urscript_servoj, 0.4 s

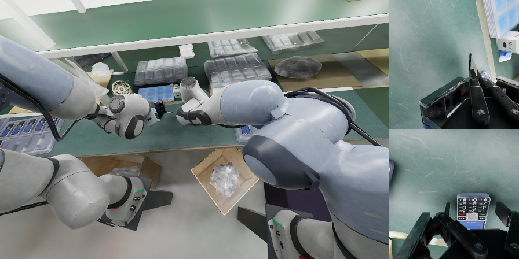R joints 50 50 -4 -85 -2 147 21, 526 165 15, 18 10 -98, -49 87 0, 76. L joints -25 1 16 -167 3 202 87, 461 312 110, 54 -9 -84, 83 -14 55, 3. Camera 57 -7 714, 45 16 -88, 19 -98 -8
servoj([0.8811, 0.8756, -0.0685, -1.4800, -0.0363, 2.5622, 0.3590]) # right
rq_move(35) # right
servoj([-0.4439, 0.0177, 0.2848, -2.9180, 0.0565, 3.5185, 1.5255]) # left
rq_move(248) # left

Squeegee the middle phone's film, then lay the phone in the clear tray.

servoj([0.8815, 0.8666, -0.0686, -1.4936, -0.0365, 2.5644, 0.3588]) # right
rq_move(229) # right
rq_move(255) # left
